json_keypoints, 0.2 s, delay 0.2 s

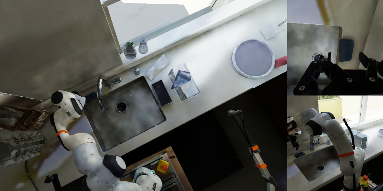R 696 156 123, 2 -6 -100, 100 9 2, 75. Camera 384 -181 1332, 13 -6 -99, -44 -90 0
{"arm": {"points": [693.2, 162.8, 242.7, 649.0, 152.0, 122.0, 743.3, 160.2, 123.8]}}

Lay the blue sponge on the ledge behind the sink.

{"arm": {"points": [642.6, 202.9, 283.2, 596.1, 189.9, 163.6, 690.6, 196.5, 163.6]}}
